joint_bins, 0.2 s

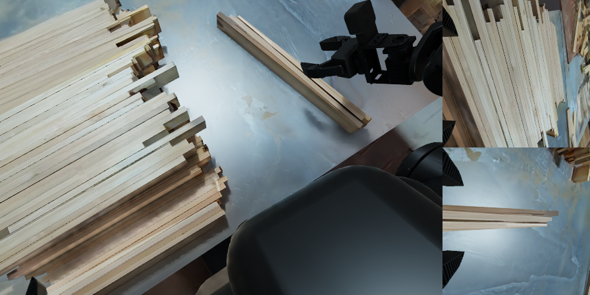R joints 35 -48 -44 -141 -70 67 -3, 369 -374 148, 67 17 -72, 26 -97 1, 77. L joints 49 28 84 -149 49 61 -53, 263 425 271, 74 -35 -57, -41 -91 2, 94. Camera 161 44 787, 19 -12 -97, -54 -84 0

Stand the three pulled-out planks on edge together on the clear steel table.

done
